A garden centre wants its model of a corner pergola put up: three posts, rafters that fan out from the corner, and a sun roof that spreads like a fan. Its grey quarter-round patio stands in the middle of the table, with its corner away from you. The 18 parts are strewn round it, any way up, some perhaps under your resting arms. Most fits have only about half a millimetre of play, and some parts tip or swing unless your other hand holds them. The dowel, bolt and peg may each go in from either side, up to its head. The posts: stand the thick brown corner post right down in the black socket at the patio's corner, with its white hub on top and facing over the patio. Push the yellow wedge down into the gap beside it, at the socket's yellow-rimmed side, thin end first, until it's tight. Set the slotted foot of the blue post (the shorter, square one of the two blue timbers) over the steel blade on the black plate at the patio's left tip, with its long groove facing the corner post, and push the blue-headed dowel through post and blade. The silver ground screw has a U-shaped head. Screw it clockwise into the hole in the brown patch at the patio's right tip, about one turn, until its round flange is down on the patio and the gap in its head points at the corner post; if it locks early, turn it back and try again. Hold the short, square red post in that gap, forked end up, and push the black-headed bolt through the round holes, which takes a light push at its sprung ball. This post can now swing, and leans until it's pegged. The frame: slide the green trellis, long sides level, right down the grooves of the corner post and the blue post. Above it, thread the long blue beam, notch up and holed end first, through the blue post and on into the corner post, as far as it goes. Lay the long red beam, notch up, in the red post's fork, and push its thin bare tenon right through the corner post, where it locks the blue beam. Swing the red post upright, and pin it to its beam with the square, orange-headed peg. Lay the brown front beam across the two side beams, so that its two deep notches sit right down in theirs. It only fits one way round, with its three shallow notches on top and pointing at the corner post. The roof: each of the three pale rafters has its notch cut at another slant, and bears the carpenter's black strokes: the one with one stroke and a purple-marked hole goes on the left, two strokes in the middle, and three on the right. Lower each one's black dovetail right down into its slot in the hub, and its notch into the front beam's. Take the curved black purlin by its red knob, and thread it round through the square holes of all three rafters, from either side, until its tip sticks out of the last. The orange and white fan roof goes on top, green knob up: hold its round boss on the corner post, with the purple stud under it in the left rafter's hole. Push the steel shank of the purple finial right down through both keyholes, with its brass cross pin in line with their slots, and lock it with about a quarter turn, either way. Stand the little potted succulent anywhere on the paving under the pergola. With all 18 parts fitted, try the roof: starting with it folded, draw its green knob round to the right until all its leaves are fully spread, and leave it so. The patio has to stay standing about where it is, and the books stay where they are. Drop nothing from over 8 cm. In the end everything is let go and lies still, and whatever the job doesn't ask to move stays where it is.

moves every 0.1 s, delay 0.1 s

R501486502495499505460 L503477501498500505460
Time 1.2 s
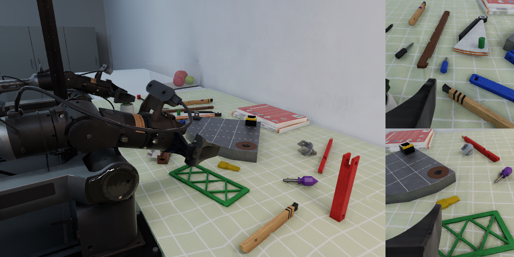C520 R504553375574535558559509419100 L442557492582536545548500412100

R501472504490499510460 L505454503495500511460
R507460504487500513460 L508439510494497513460
R511458503485502514464 L509437515493495513464
R520453500487506512477 L507442524494491511477
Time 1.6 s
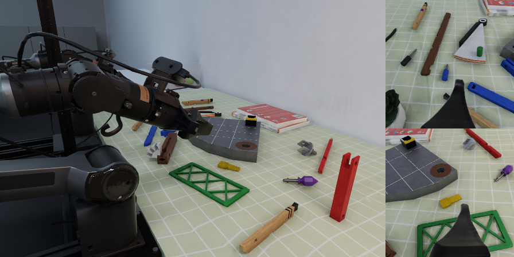C520 R505544376569548555559508419046 L444542493577546544549500413046

R526447497490508509492 L504443530495488510491
R532443495491511506500 L502444535495485508500
R535443493492512506500 L501445538495484508500
R539445490492514506500 L499448542495484507500
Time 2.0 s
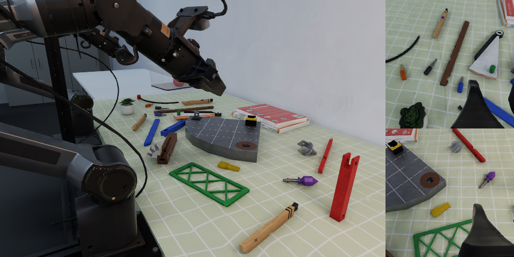C520 R513526376568560543550504414031 L446522503566555551560502420031

R541447488492514506500 L497450545494483507500
R544451485492515507500 L495454548494483507500
R547453481492517507500 L494456549493483507500
R532471485494512505500 L496473533495488505500
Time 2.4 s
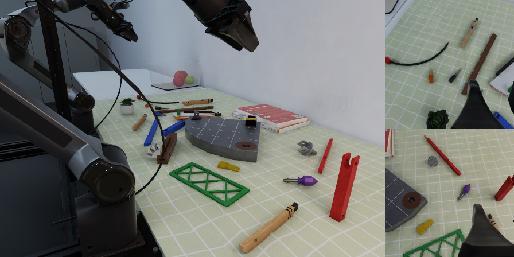C520 R527507372569567527536500407031 L446504518550563560575503433031

R515488491497507503500 L497489517497494503500
R505500495498503502500 L499500506498498501500
R502499497 L500500503
R503498497 L502500503
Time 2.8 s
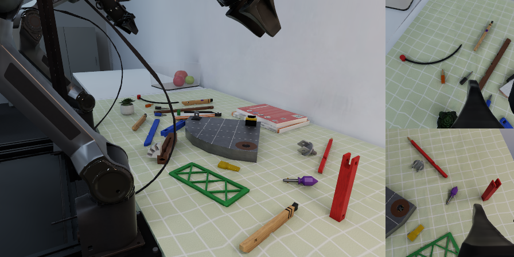C520 R533504370567571520530498404031 L444499525543566562580504439031

R503498498 L503500502
R503499498 L503500502
R503499498 L503500502
R503499498 L503500502
R503499498 L503500502
R503499498 L503500502
R503499498 L503500502
R502498498 L503500502
R501499499 L502500502
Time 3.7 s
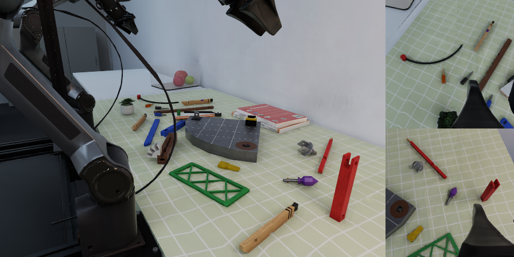C520 R533503370568571519529498404031 L444499525543566562580504440031

hold
hold
hold
hold
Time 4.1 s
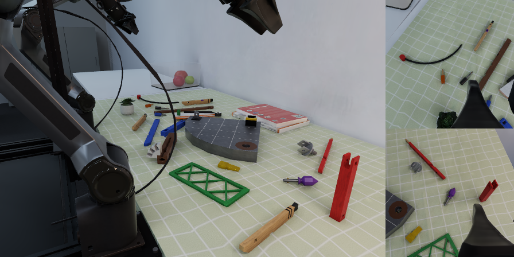C520 R534503369568571518528497404031 L445499525543566561580504440031

R494501514500494501500 L513500490500506500500
R488502527500488501500 L524500480500513500500
R489501527500488501500 L524501480500513500500
R486501528500487501500 L524501477500514500500
R483501530500485501500 L526501473500516501500
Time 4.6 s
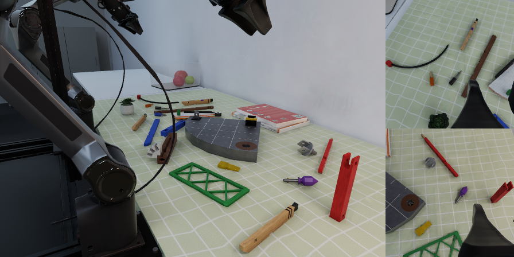C520 R530503376565571526539498408031 L451499520550567555572504430031

R485501526501487501500 L522500477500513501500
R483501526501487501500 L521500474500514500500
R479502530501485501500 L522501470500515500500
R482502526500486501500 L518501475500512500500
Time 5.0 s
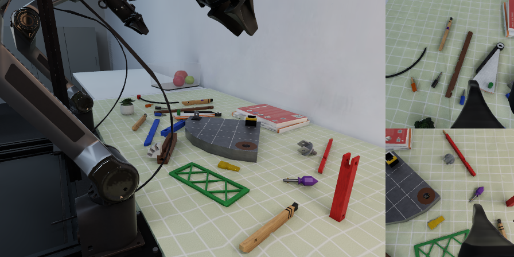C520 R525504385560572535552498415031 L458499511559567545558503419031

R479502526500486502500 L517501473500513500500
R476502527500485501500 L517501469500515500500
R479501523501487501500 L514501474500513500500
R478502521501487501500 L513501472500513500500
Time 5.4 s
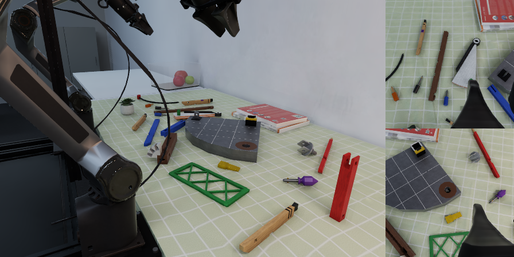C520 R517504394552573545566499425031 L464500501566567534544503410031

R478502520500487501500 L512500470500513500500
R477502521500487501500 L511500470500513500500
R484502514500491501500 L507500481500508500500
R492501508500495501500 L505500485500507500500
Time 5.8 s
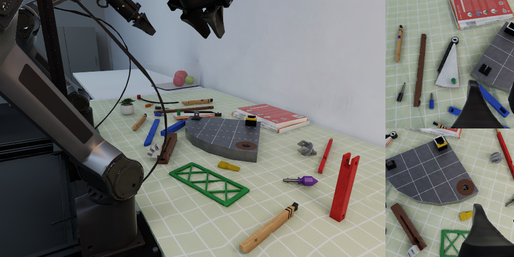C520 R510505400544573551575500434031 L467500491570567524530503405031

R498501503 L504500485500506500500
R498500502 L504500485500506500500
R498500501 L503500487500506500500
L502500489500504500500
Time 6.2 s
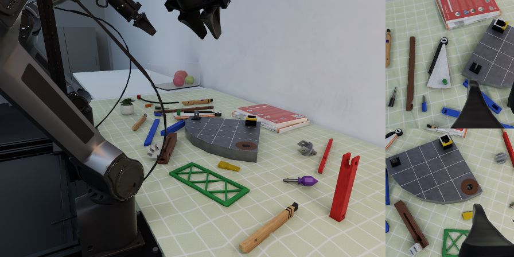C520 R509505401543574552577500436031 L468500486571567518523503403031

L502500490500504500500
L502500490500504500500
L502500491500504500500
L502500492500503500500
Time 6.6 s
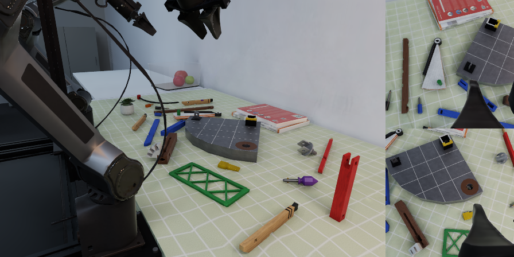C520 R509505401543574552577500436031 L469500483572568515518503402030

L501500495
L501500497
hold
hold
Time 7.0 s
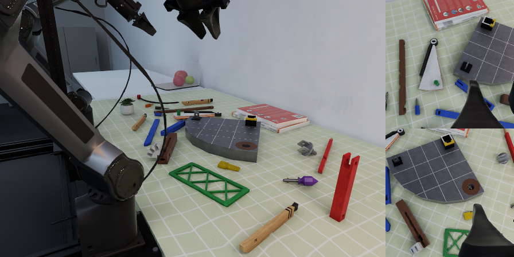C520 R509505401542574552578500437031 L469500481572568513516503401030

hold
hold
hold
hold
hold
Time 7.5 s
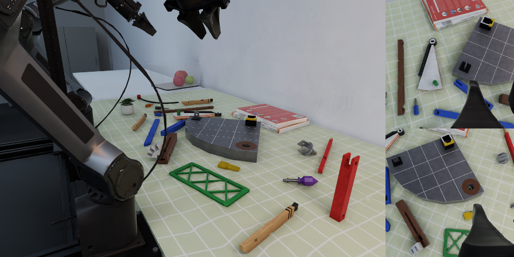C520 R509505401543574552577500437031 L469500481573568513515502401030

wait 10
R500500501
hold
hold
hold
hold
hold
L507508495503507503510
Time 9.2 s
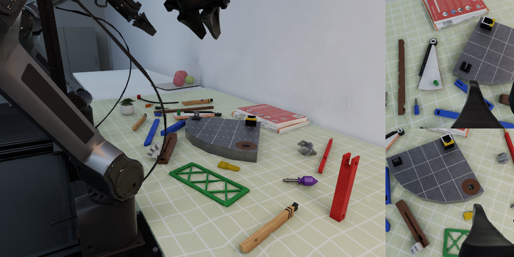C520 R509505401543574552577500437031 L469500481572568513516502401030

L515517490506513507510
L520523486508518509506
L522526483508520510500
L520528482507521510500
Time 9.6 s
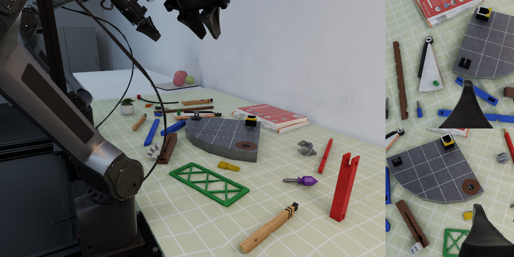C520 R509505401543574552577500437031 L472504479569572510506508401040

L519529481507521510500
L517529481507522509500
L516530480506522509500
L515531480506522508500
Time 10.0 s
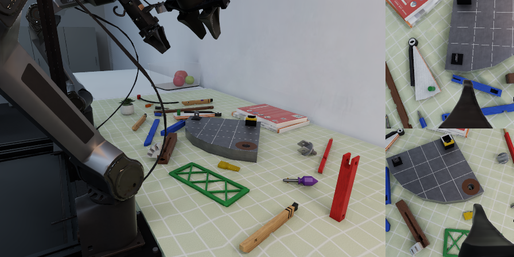C520 R509505401543574552577500437031 L479515473560580500478517404040

L514531479506522508500
L512531478506522508500
L511532478505522508500
L509533478504522508500
